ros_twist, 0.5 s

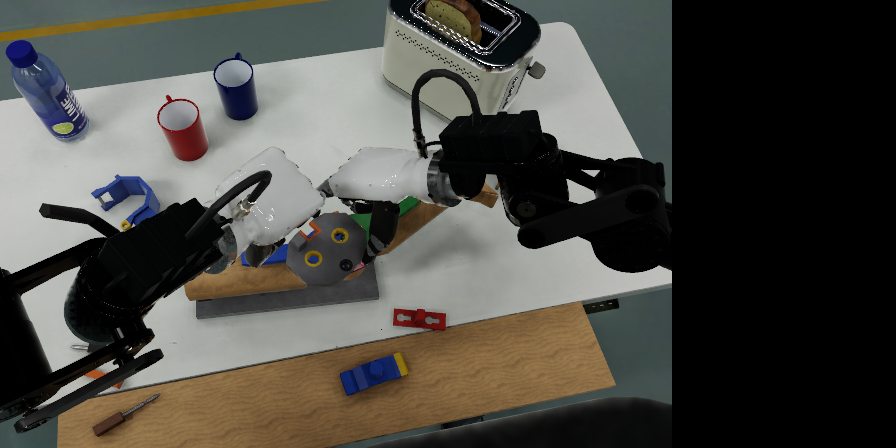R 399 -32 247, -42 59 -69, 82 57 -1, 76, tips -59 109 179, -59 200 190, -64 126 142, -82 132 131, -102 138 120. L 390 32 298, 3 -12 -99, 60 -79 11, 19, tips 20 127 183, 22 183 193, 28 136 142, 50 141 136, 71 145 129. Camera 98 30 867, 46 -8 -89, -17 -99 0

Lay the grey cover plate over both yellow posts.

right_twist: {linear: {x: 0.081, y: -0.059, z: -0.083}, angular: {x: -0.03, y: 0.01, z: -0.61}}
right_gripper: {position: 0.032}
right_thumb: {thumb_x: 0.000, thumb_y: 0.000, thumb_z: 0.000}
right_index: {index_x: 0.000, index_y: 0.000, index_z: 0.000}
right_middle: {middle_x: 0.000, middle_y: 0.000, middle_z: 0.000}
right_ring: {ring_x: 0.000, ring_y: 0.000, ring_z: 0.000}
right_little: {little_x: 0.000, little_y: 0.000, little_z: 0.000}
left_twist: {linear: {x: 0.012, y: 0.091, z: 0.026}, angular: {x: -0.66, y: 0.06, z: 0.24}}
left_gripper: {position: 0.025}
left_thumb: {thumb_x: 0.000, thumb_y: 0.000, thumb_z: 0.000}
left_index: {index_x: 0.000, index_y: 0.000, index_z: 0.000}
left_middle: {middle_x: 0.000, middle_y: 0.000, middle_z: 0.000}
left_ring: {ring_x: 0.000, ring_y: 0.000, ring_z: 0.000}
left_little: {little_x: 0.000, little_y: 0.000, little_z: 0.000}
